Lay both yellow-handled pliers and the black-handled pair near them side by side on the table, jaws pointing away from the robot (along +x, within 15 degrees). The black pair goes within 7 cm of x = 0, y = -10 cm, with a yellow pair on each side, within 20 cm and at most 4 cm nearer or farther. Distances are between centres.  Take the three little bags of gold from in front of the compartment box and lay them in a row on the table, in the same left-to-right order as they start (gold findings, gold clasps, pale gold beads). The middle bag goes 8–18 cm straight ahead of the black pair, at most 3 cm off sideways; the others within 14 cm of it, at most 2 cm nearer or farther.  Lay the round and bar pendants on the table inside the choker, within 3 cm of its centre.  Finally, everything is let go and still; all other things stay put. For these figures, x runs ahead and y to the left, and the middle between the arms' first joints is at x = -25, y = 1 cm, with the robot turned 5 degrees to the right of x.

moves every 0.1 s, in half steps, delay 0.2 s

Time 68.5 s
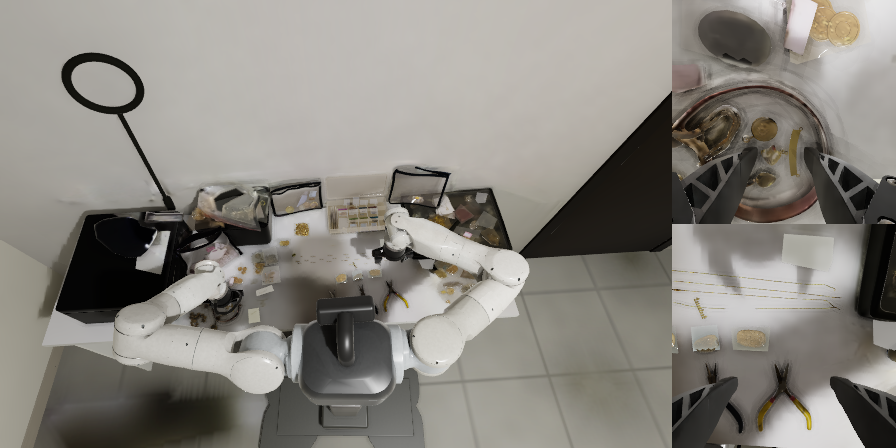C560 R548807383500600500599500516080e612729341 L400832352502600501598498518040e389711297

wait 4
L500472500
L500442500
L502410496502502500540
L503396486500502498540
L504406482500500500526
L504424482500500500507e542418484
L505460488e527452494
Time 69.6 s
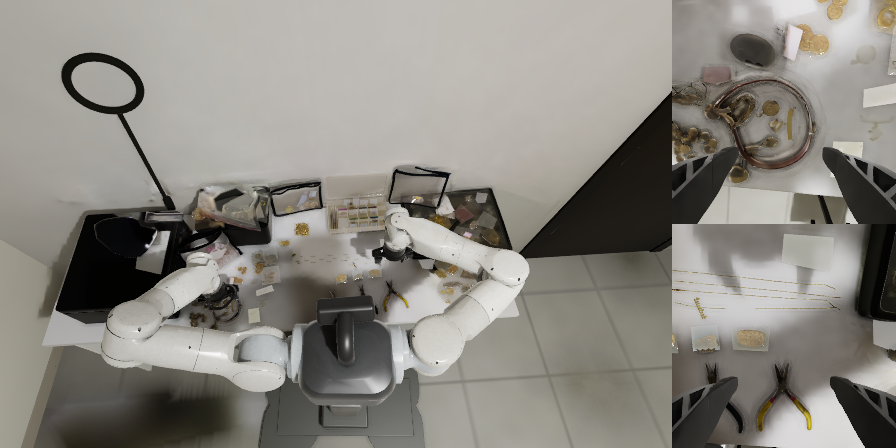C560 R548807383500600500599500516080e612729341 L400813350502600500598498518075e393697294

L500490496
L502502496
hold
hold
hold
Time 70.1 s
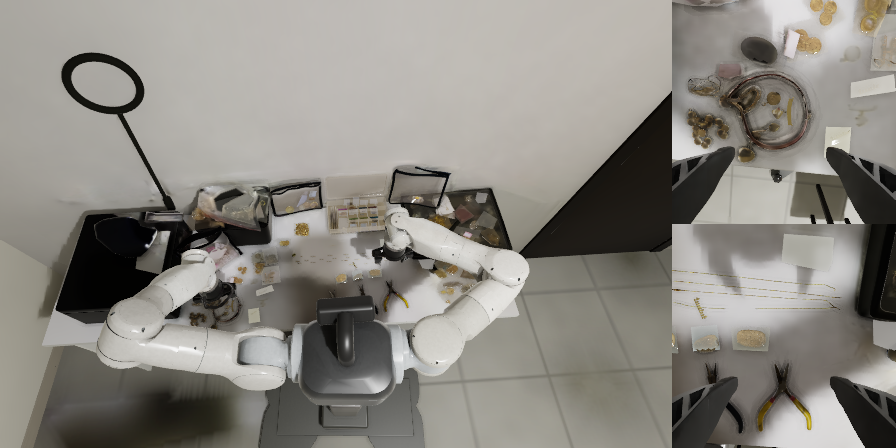C560 R548807383500600500599500516080e612729341 L400806348502600500598498518079e398688292

hold
hold
hold
hold
hold
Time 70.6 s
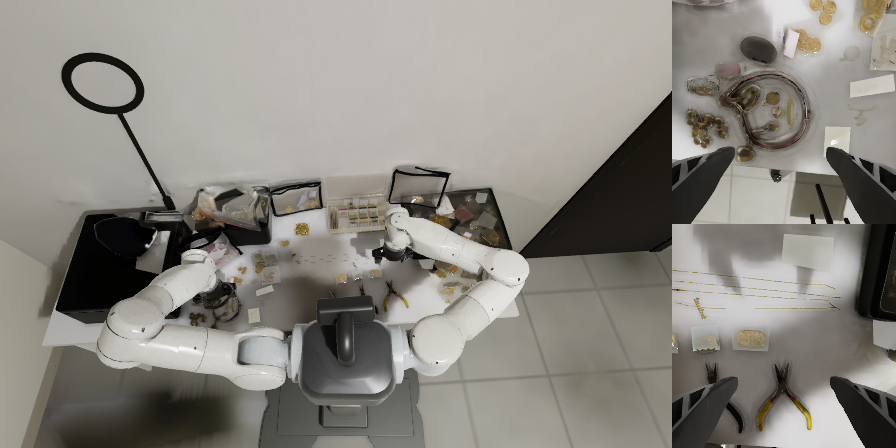C560 R548807383500600500599500516080e612729341 L400806348502600500598498518079e398688292

hold
hold
hold
hold
hold
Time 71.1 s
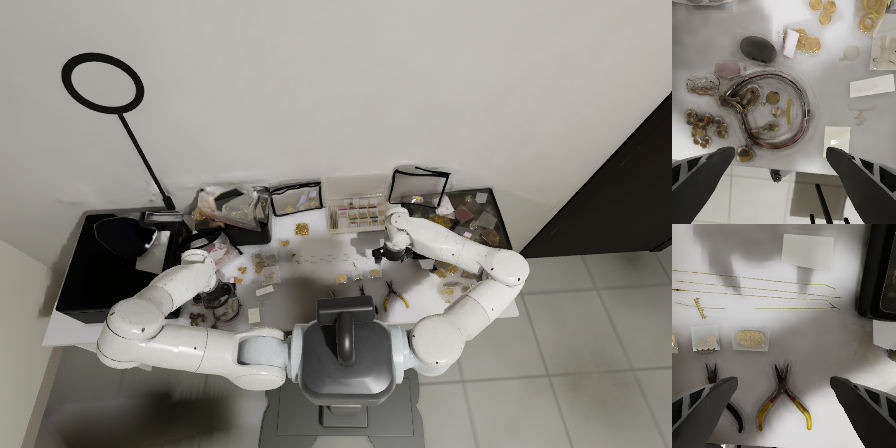C560 R548807383500600500599500516080e612729341 L400806348502600500598498518079e398688292

done
